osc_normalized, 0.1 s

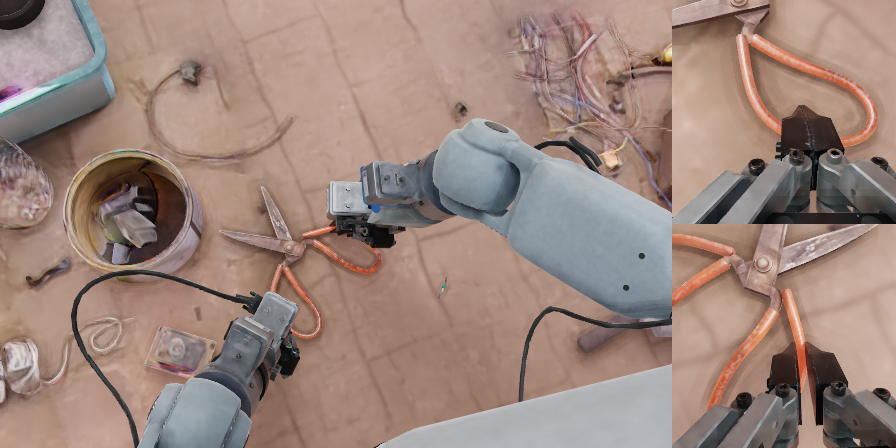R 362 -1 12, 9 50 -86, 98 -18 0, 7. L 267 84 10, 41 -36 -84, -66 -75 0, 0. Camera 116 57 1209, 21 -5 -98, -23 -97 0

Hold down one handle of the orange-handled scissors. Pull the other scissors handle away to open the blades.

[-0.001, 0.001, 0.037, 0.000, 0.000, 0.000, 0.61, -0.015, 0.012, 0.044, 0.000, 0.000, 0.000, 1.00]
